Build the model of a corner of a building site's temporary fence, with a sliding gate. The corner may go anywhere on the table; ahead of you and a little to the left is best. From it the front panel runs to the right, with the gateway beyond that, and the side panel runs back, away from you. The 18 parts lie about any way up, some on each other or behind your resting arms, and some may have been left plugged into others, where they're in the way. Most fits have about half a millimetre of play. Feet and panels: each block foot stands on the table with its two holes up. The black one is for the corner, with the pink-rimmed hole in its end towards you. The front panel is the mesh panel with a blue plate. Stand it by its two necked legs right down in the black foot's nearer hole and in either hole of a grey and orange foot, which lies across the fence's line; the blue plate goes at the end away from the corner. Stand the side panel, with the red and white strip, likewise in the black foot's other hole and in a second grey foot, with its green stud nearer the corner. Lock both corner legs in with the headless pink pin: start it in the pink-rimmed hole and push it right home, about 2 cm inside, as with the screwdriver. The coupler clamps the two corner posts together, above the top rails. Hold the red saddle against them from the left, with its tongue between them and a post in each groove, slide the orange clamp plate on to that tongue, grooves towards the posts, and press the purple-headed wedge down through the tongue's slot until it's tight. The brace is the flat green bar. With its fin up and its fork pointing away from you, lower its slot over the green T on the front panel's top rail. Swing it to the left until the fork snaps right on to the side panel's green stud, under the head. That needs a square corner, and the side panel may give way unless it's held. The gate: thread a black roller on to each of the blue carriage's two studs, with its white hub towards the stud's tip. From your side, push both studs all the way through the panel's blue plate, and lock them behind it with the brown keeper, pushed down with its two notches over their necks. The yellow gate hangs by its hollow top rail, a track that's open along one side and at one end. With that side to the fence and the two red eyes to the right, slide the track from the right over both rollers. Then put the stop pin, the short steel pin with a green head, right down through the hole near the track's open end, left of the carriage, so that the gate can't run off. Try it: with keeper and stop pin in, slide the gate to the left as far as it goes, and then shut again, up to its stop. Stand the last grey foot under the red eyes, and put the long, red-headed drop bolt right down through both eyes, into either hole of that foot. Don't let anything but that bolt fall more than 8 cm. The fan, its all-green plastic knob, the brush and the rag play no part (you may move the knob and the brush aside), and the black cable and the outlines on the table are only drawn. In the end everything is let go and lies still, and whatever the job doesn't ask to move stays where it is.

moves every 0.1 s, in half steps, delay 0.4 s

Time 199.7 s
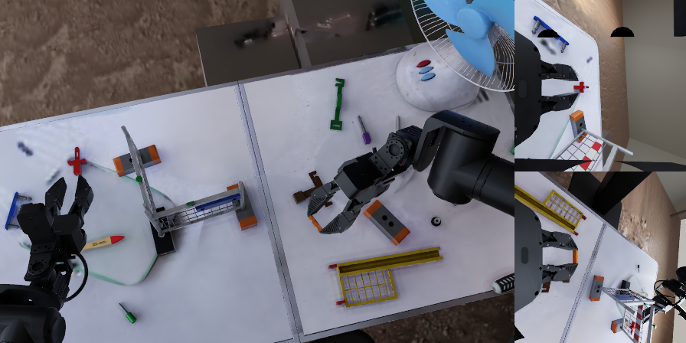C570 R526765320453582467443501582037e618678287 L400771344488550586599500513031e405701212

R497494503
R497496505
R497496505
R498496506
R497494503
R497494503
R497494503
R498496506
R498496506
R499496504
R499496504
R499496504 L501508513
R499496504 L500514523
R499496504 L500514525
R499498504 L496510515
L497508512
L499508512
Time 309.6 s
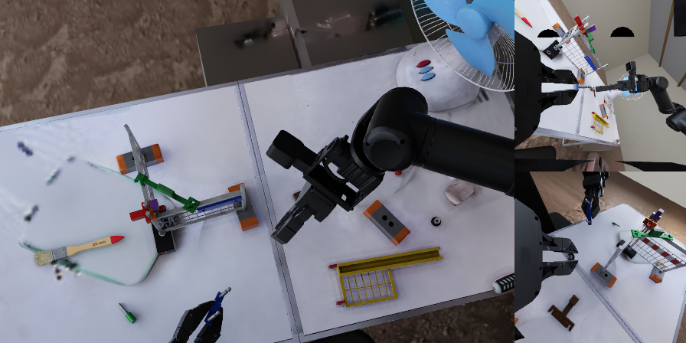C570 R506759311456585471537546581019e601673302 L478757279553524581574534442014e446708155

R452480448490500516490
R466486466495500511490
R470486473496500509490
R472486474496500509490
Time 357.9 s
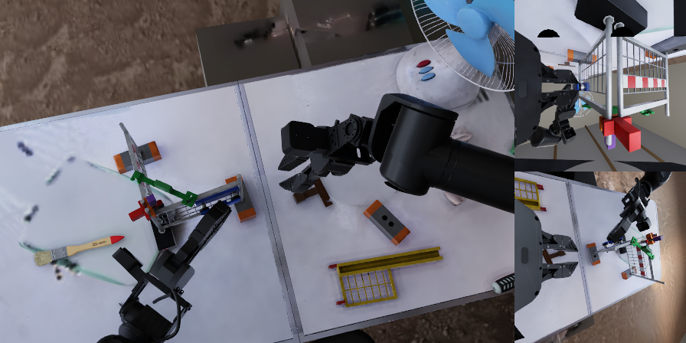C570 R510754340453588499494498600028e609678295 L482752325560499580499400499014e439722196

L504500501
L506500500
L506500500
L506500500
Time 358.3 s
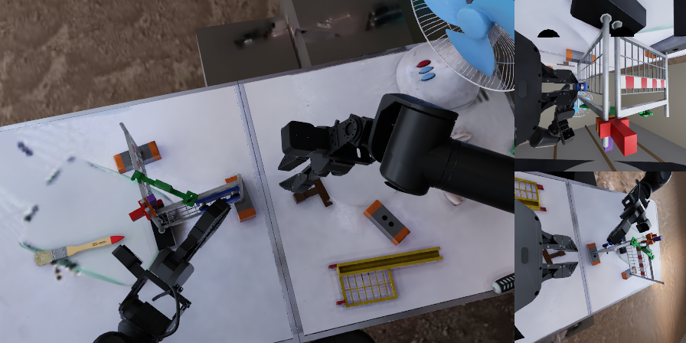C570 R510754340453588499494498600028e609678295 L482752327560499580499400500014e438721197

L506500500
L506500500
L504500499
L504500499
L504500499
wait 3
R505510497503492488515 L502500499498502499514
R509520496507486475515 L502500499498502499510
R506524491506484470511 L498500499500500500507
R504522491506484470500
R508522494508484471500 L479500478
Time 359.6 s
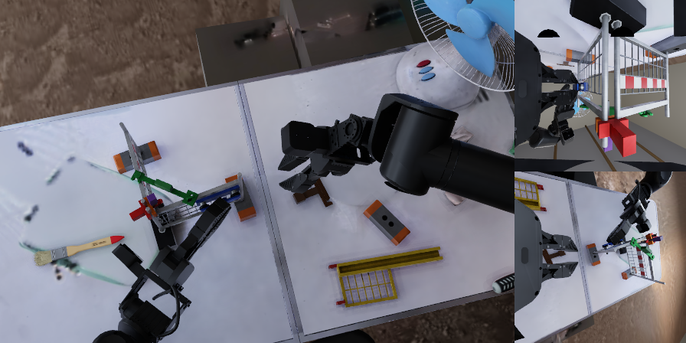C570 R510754341454589499493498600029e608677296 L482752327561499579499400500015e438721197

R508522494508482471500 L464502455
R510524494506484470500 L453496442500500508500
R510522494506486470500 L456486441500500515500
R507514498505490481500 L466484458501500511500
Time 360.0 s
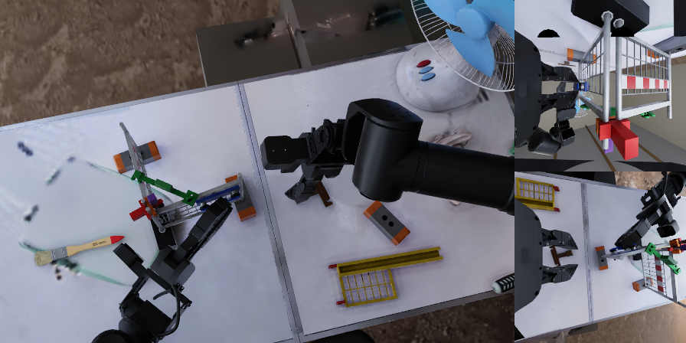C570 R512759339473596499482496598041e600676301 L482752326561499579498400500023e437721196

R505512497504490485500 L470480459502500517500
R511516499505490481500 L465470451502500523500
R507516496506490479500 L459468450502500525500
R509516498504490478500 L464468449500502525500
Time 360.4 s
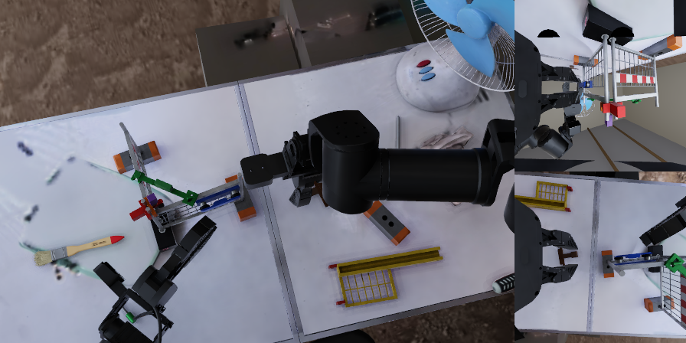C570 R514764338492600501471497596041e590674306 L474751316562503579504400500023e431718187

R509516498504488478500 L462466449502502525500
R508514500505490481500 L465468453502500523500
R506510500503494488500 L479482470500500516500
R504504501 L484484475501500513500
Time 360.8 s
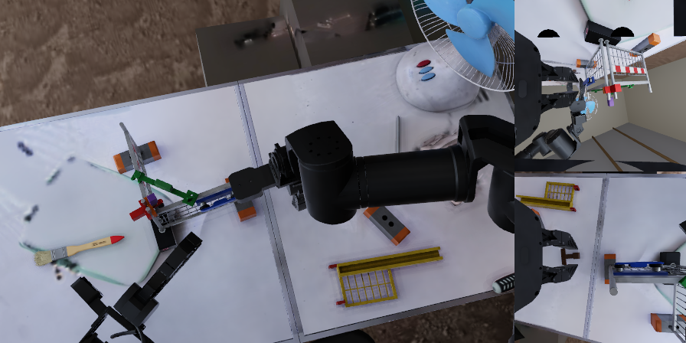C570 R515767337505600504464498593041e583673309 L468746307561512578519402500023e425712176

L479484476501500513500
L479486476501500513500
L484488481501502511500
L488490484500502508500
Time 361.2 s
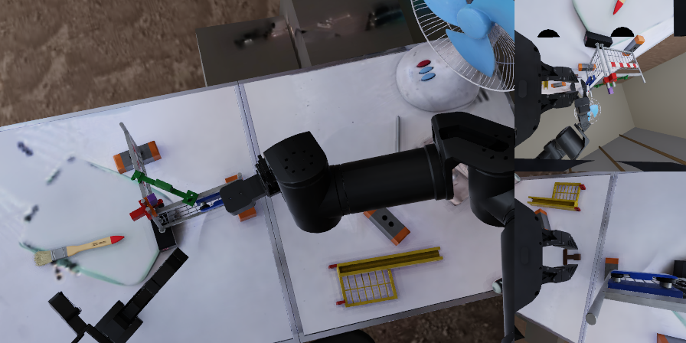C570 R516769336515599507458500591041e577672310 L463741299560519578532405499023e419704168

L489490489500500506500
L490492489500500506500
L492494490500500506500
L492494492
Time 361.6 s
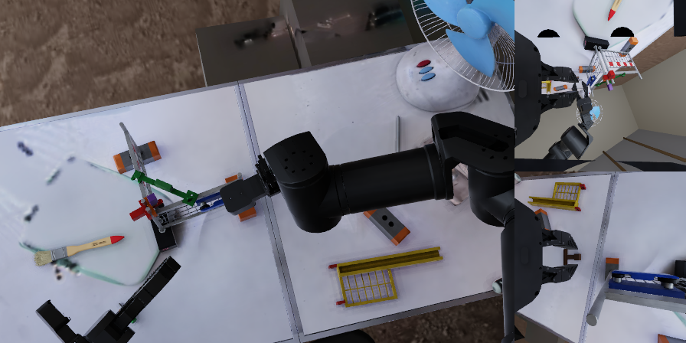C570 R517769336516599507458500591041e577671310 L460738295559523577539408498023e417699164

L492496492501500504500
L491494494500500506500
L495494497
L496496499
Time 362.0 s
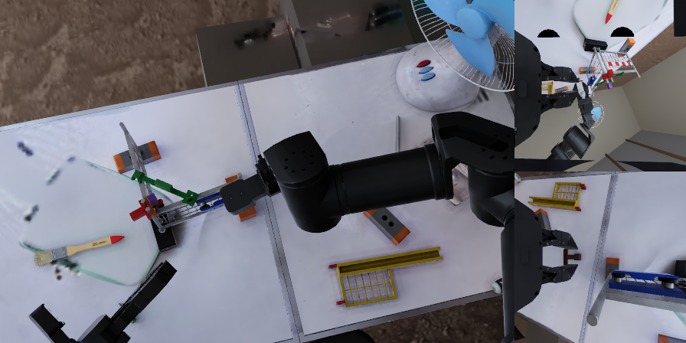C570 R517769336516598507458500591041e577671310 L459737293558525577542409498023e415697162

hold
Le507504498
Le507504498
hold
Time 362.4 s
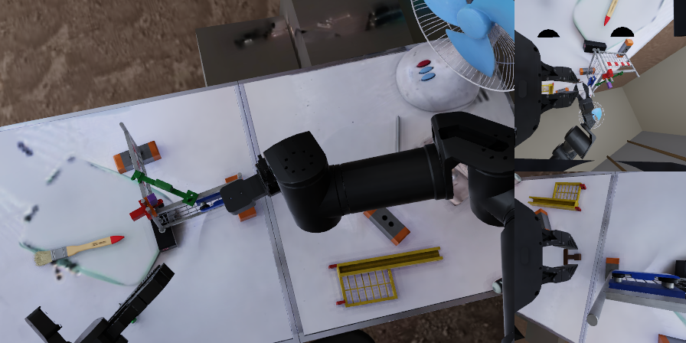C570 R517769336516598507458500591041e577671310 L458736292558527577544410498023e415695160

hold
hold
R503514503
R505526503
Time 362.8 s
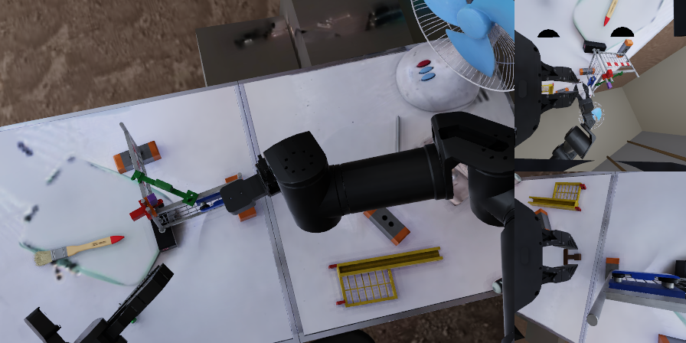C570 R517769336516598507458500591041e577672310 L457736292558527577544410498023e416696160

R508532500
R505524497
R503518497
R501518498
R502518499
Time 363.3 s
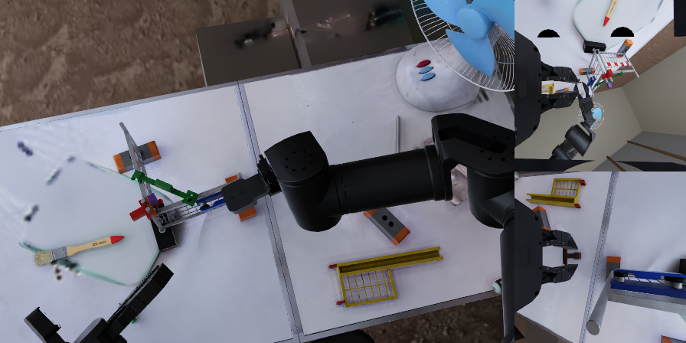C570 R517772338516598508458500591041e577673310 L457736292557527577545411498023e416696160

R503514497
R503512497
R501512498
R501514498
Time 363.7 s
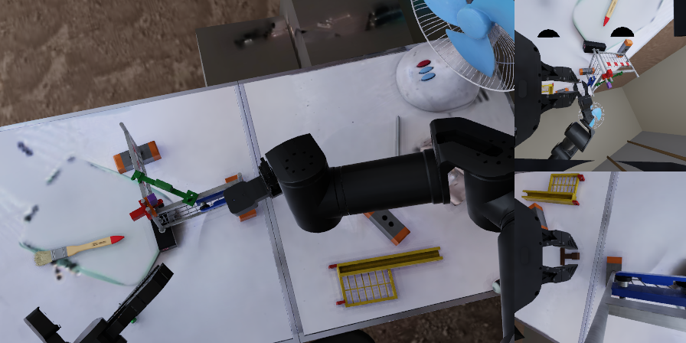C570 R518775338516598507458500591041e576674309 L457736292557527577545411498023e416696160

R501512498
R501506498500500500460
R499502498500500500460
R499502498499500502468
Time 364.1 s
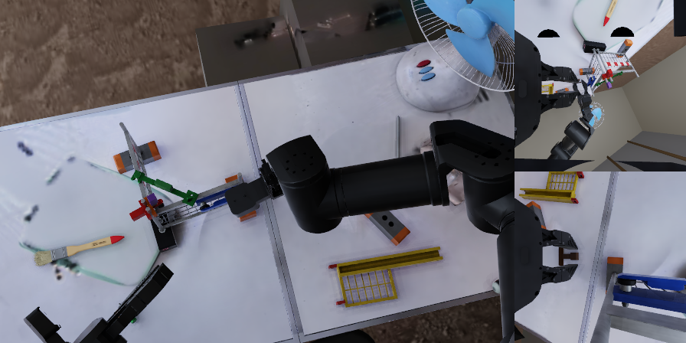C570 R518777338516598507458500591041e576675309 L457736292557527577545411498023e416696160

R501502498499500502479
R501502498500500500479
R499502496500500500479
R499502496
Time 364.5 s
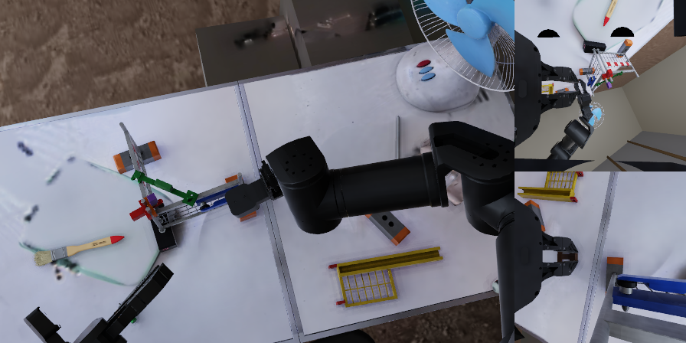C570 R518778338516598507458500591021e576676308 L457736292557527577545411498023e416696160

R501502496
R501502496
R501502496
R501502498
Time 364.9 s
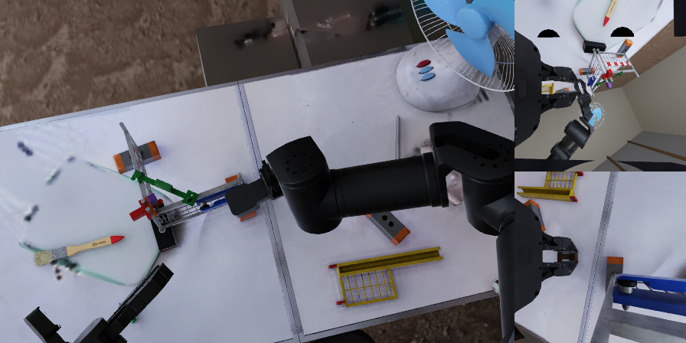C570 R518778338516598508458499591022e576676308 L457736292557527577545411498023e415696161

R501502498
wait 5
R501476498 L498484516508510510500
R502450499 L498470532513522520500
R497428505 L492466537515522523500
R495422505501502502490 L494472531511518520500
R493420504 L497476526510518517500
R495446505 L497484518506510510500
R482452499503508511490 L496480524509514515500
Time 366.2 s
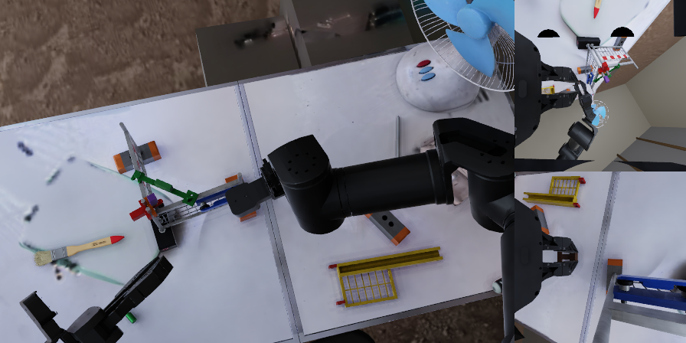C570 R519772337516598507458500591022e578673309 L457732296562528573552415488023e411695166

R475448485503518519490 L496474530513522522500
R464450480506522524490 L490460545516526525500
R465462476504522524490 L493460544516526525500
R463470469502524525490 L493468535513520520500
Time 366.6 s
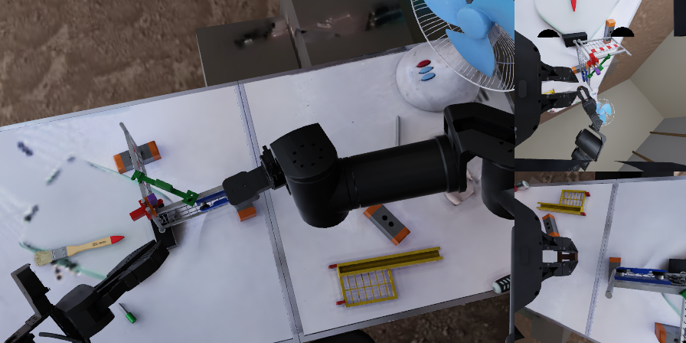C570 R518760337514599507460499592022e580667311 L457728300566530568559422477023e404694174

R460470471503526528490 L495478528510514515500
R458470470505528528490 L496486522507514514500
R455456474508534533490e511474507 L496484522507514514500
R446440471510542540490e516506494 L494486523509514513500
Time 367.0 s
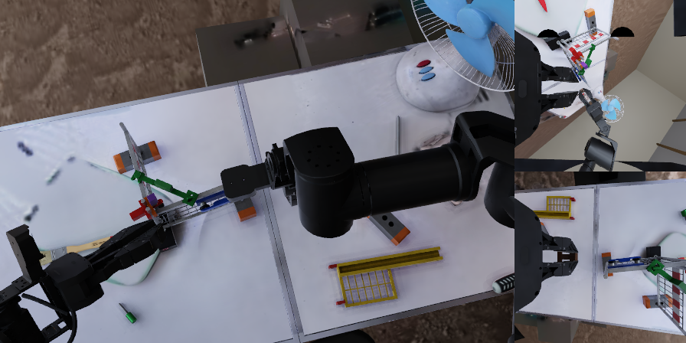C570 R512752333500600510476490597022e583671309 L456721308572535560565436459023e398691187

R439434463509546544490 L496490524509514513500
R437434456507548545490e528544474 L498492524509514515500
R438434454506548547490e536538472 L498490524509514515500
R444436460506550547490e545530472 L496492530510518517500
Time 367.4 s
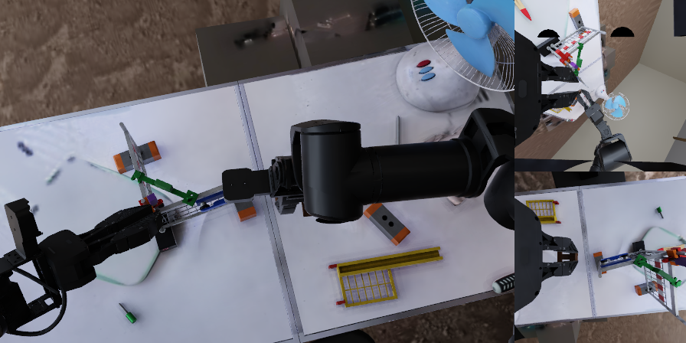C570 R507750329489599512489486598021e585672309 L455717312574540554567446448023e396690195

R454444463505548543490e543532470 L495496534513522520500
R464460464501538533490 L496498538515524523500
R464472464501528529490 L496502540515524523500
R461472469503528528490 L497504543515524523500
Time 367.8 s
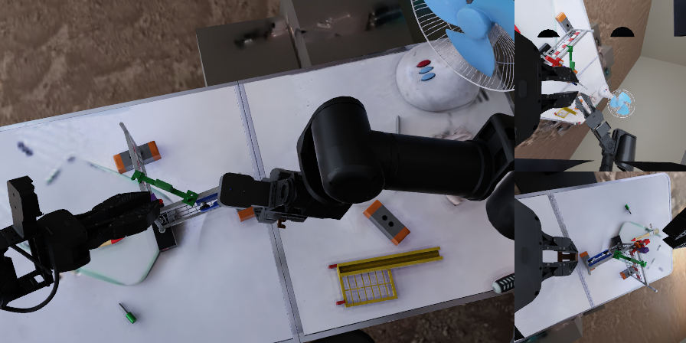C570 R496742324469593522514482597021e588676306 L454716317575545549566458438023e395689204

R463474467505528528490 L495510542514526524500
R461474467505524528490 L496512540514526524500
R465474470503524528490 L493512542514526524500
R468472481505524526490 L493514542514526524500
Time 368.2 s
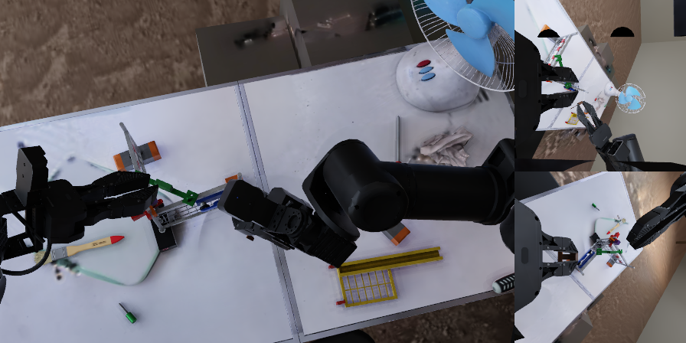C570 R488734319456582536545486588021e594683300 L453716324574552541560476423023e395687216

R473474487508522525490 L493514542514524524500
R479482494508518519490 L494516540514524524500
R485486500507514514490 L494514540514526526500
R487484509507514512490 L496510524509516515500
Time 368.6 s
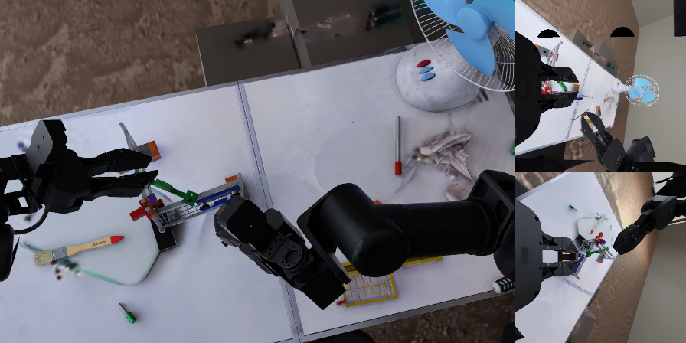C570 R481728315449571549563492577021e594692294 L452718333571562534546495412023e398684228

R489484510507514512490e487530472 L496502509
R492480531514518516490e488532468 L494506498
R498474555520524518490 L499504498
R500474564521526516490 L501504498
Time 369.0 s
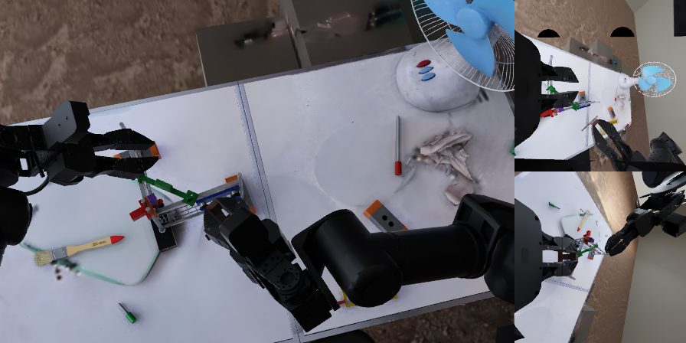C570 R478723316448560561574496567021e592699288 L451720341565570529530511405023e402682238

R498476562521524516490 L501504498
R499488537514514510490e484522475
R499498529511512507490e485524469
R499496541514516510490
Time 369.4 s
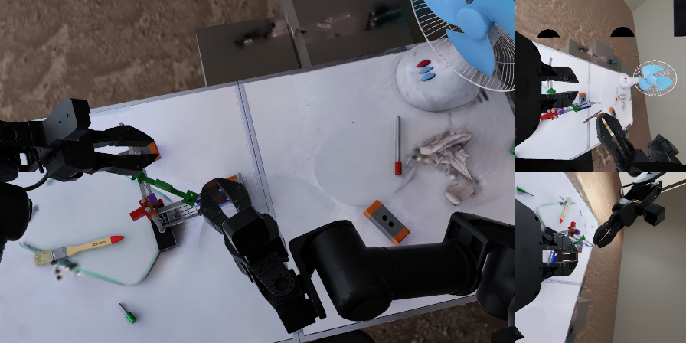C570 R477718325453546575584497555022e590704283 L451721341565570529529512405023e402681239

R499526541512514509490
R499556527509510506490
R499556512504506501490e493520465
R500546494e496518468
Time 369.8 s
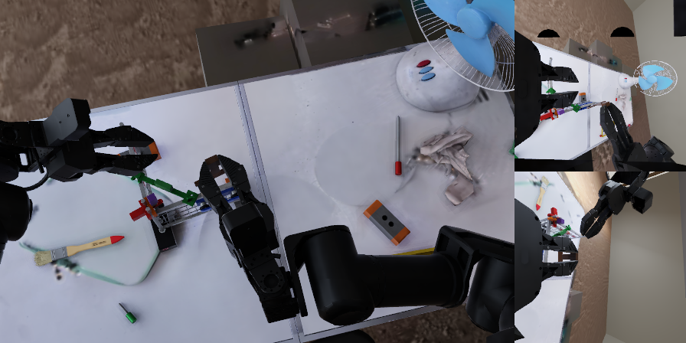C570 R478714334459533585590498543022e587708279 L451721341565570529529512405023e402681239

R504536486
R506534485
R502526486
R503522488
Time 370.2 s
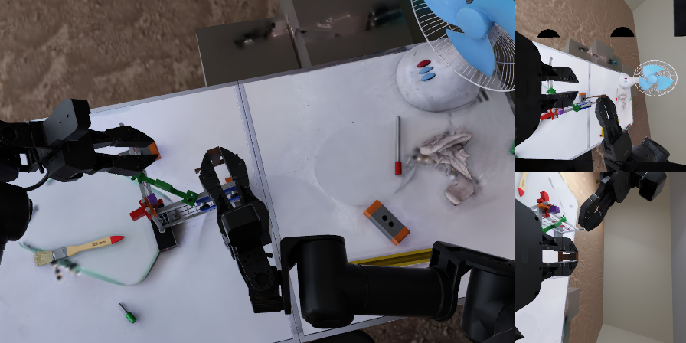C570 R478722339464526590593499538022e585711274 L451721341565570529529512405023e402681239

R501518490
R500516492
R500512494
R500510494
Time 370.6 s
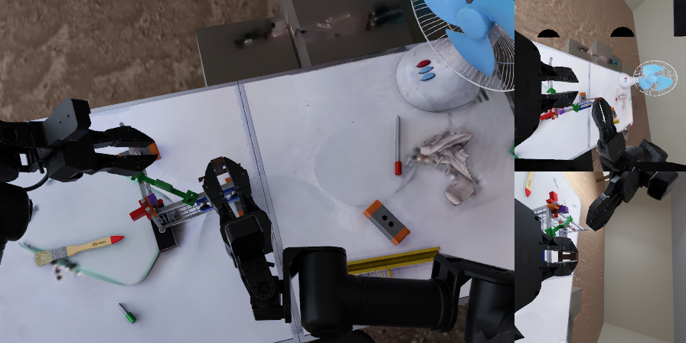C570 R479728337464526590593500537022e586712270 L451721341565570529529512405023e402681239

R500510494
R500510494
R499508496
R499504498
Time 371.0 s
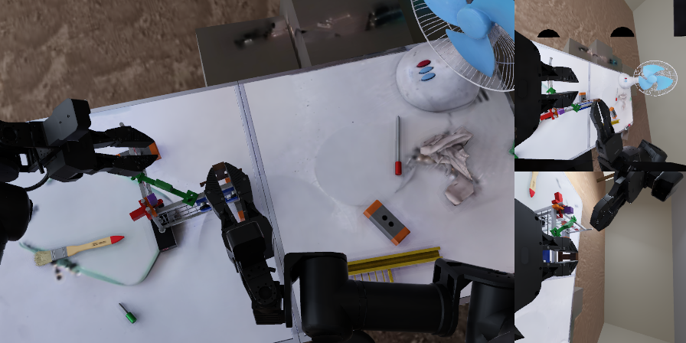C570 R479730336464526590593500537022e587713269 L451721341565570529529512405023e402681239

hold
hold
hold
hold
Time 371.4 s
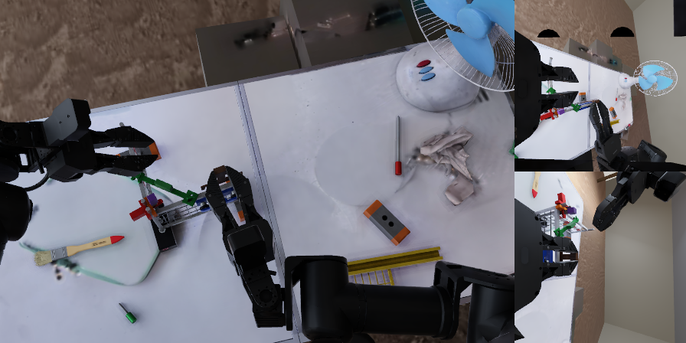C570 R480732335464526590593500537022e587713268 L451721341565570529529512405023e402681239

hold
R489504493
R481508487496500499490
R479514484
R486514490
R496510493
R500508492
R500508494
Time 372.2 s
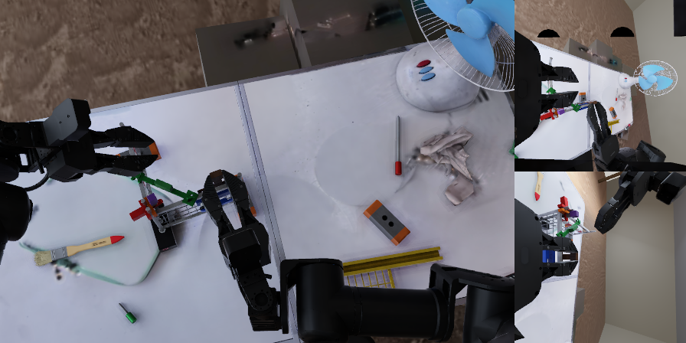C570 R477734333464528589593500537022e585714268 L451721341565570529529512405023e402681239

R501512496
R499512498
R499512498
R499510498
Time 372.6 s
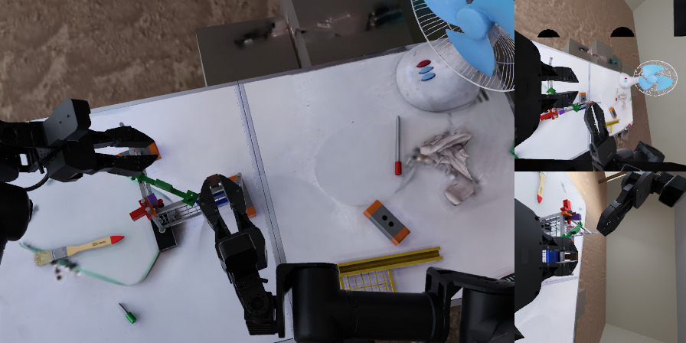C570 R476735332464528589593500537022e584714267 L451721341565570529529512405023e402681239

R501510498
R499510498
R499512498
R499508498
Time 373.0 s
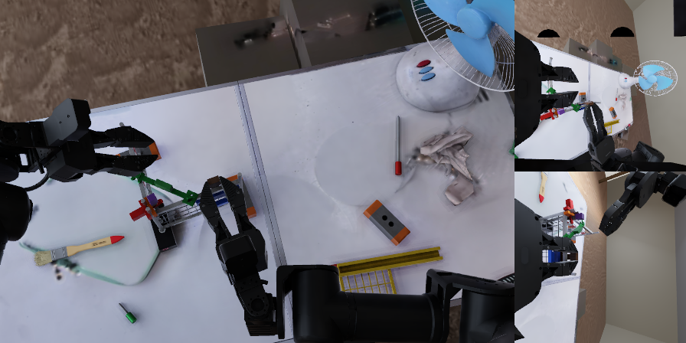C570 R477737332464528589593500537022e584715266 L451721341565570529529512405023e402681239

R499504498
R499504498
R499504498
R501504498
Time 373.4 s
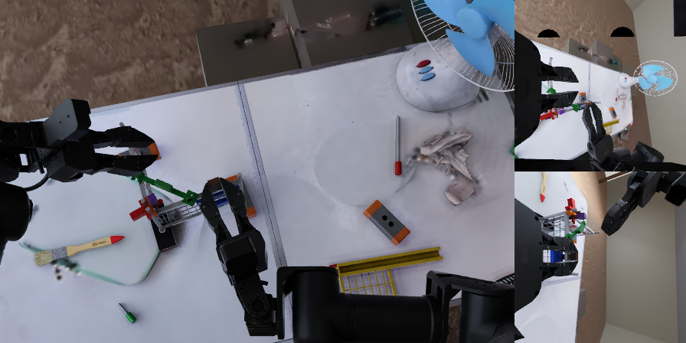C570 R477739332464528589593500537022e584715266 L451721341565570529529512405023e402681239

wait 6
R501502496498502499490
R502502494
R502502492498504499490
R502500492498506499490
R502500494
hold
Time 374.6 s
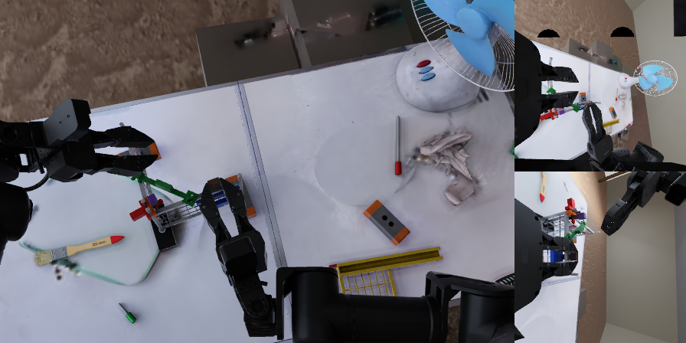C570 R477739331465528589593500537022e583715265 L451721341565570529529512405023e402681239

hold
hold
R501500498500500500514
R501500498500500500510
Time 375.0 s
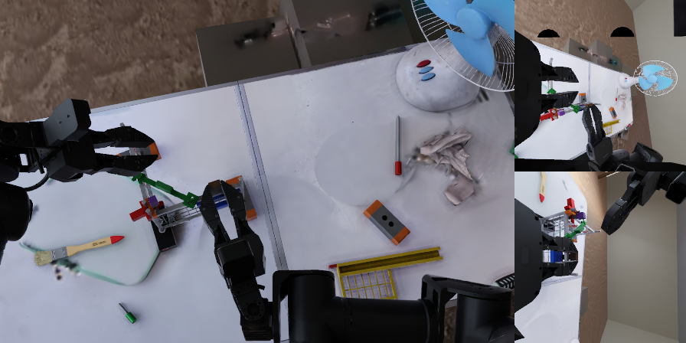C570 R477739330467529590594500534021e582716264 L451721341565570529529512405023e402681239

R500500500500500500508
hold
hold
hold
hold
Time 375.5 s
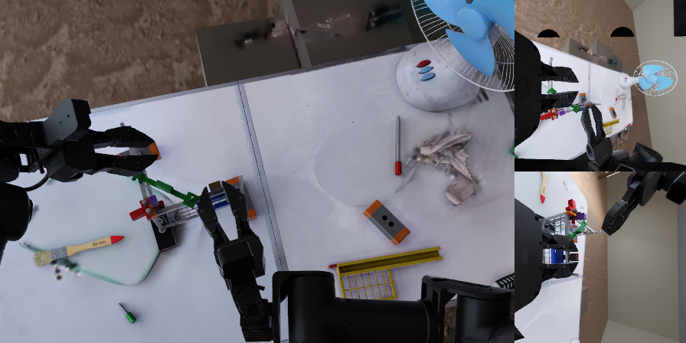C570 R477739330467529590594500534029e582716264 L451721341565570529529512405023e402681239

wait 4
R511490476
R520482449
R533468453499492510510
R545456477497488518510e583482483
R555454502499486520508e594470490 L522506481499492498540
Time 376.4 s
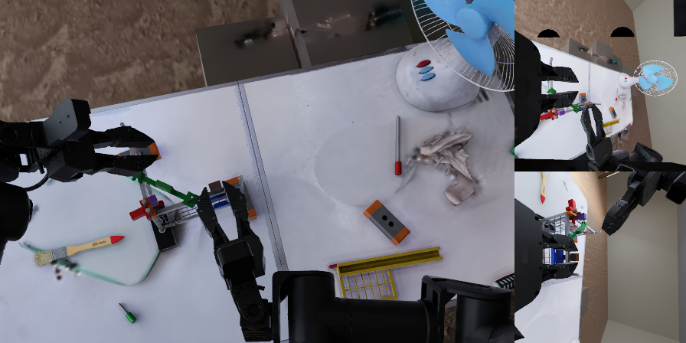C570 R477739330468529590594500534030e583716264 L451721341565570529529512405023e402681239

R552454514498486524500 L545512464499486496540
R555456521498488522500 L558518451499484496540
R534468513500494515500 L539510469501492498540
R534468513500492515500 L537510469501492498540
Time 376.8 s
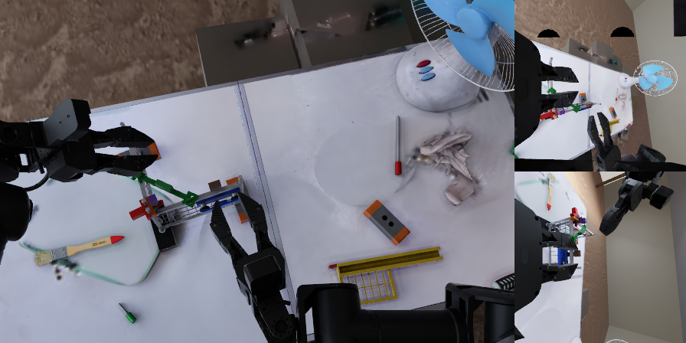C570 R484733323460527588592507539038e594713262 L451721341565570530531512405027e402682238

R538462514499486520500 L544510466501484496536
R554454523499488520500 L558518451499486496523
R534470513499492512500 L537510469499492498511
R532468511501492513500 L537508469499492496500
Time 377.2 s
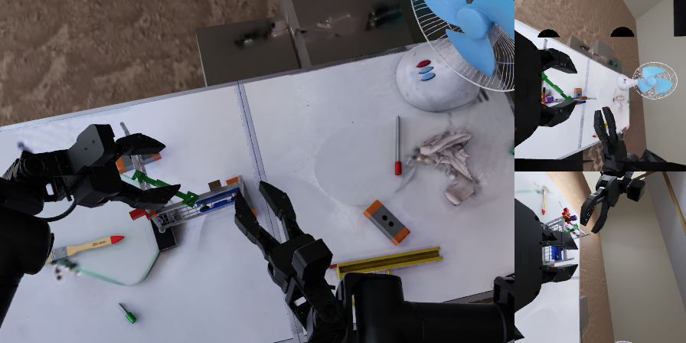C570 R493727326450523584587519546040e609705263 L460724334564569535540510409078e400686230

R538460512499488520500e549450494 L544510466501484496500
R551454520498486522500e554436498 L558518451499484496500
R534470513501492513500 L535510468499492498500e515532475
R534470511501492513500 L537508470499492496500e521534477
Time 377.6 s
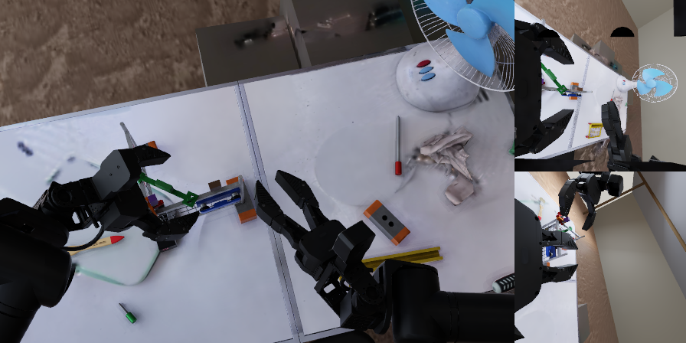C570 R501721328441518579580529552040e620696264 L469727328562567541548509413108e400690223

R538460512499488520500 L546510467502486494500
R553456520499488520500 L562518452500486494500
R532474511501492511500 L537510469499492496500
R532474511501492513500 L538512473
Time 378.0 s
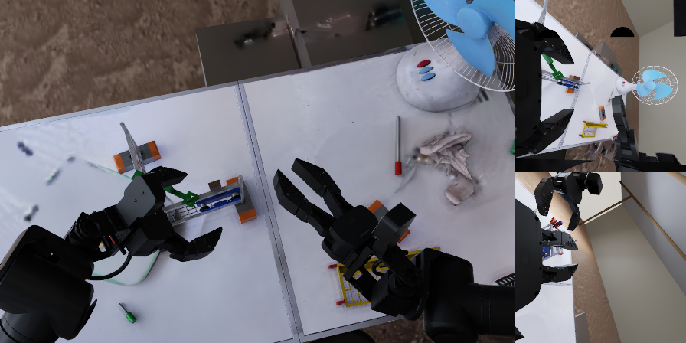C570 R508715331433512574571540558040e628685264 L477729321559566546556507418108e402696218

R540462513499486520500 L546520475501498496500
R551458520499486520500 L564528463500498494500
R551458520499486518500 L563534467499504496500
R549458517499486520500 L563538471499512496500
